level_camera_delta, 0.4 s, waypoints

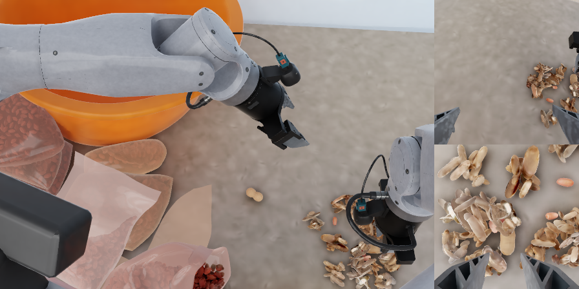R 284 808 337, 0 100 0, -1 0 100, 27. L 130 681 492, 65 76 8, 20 -7 -98, 83. Camera 856, 0 83 55, 100 0 0

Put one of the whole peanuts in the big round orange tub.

R500500500500500500499 L511566452509540521500
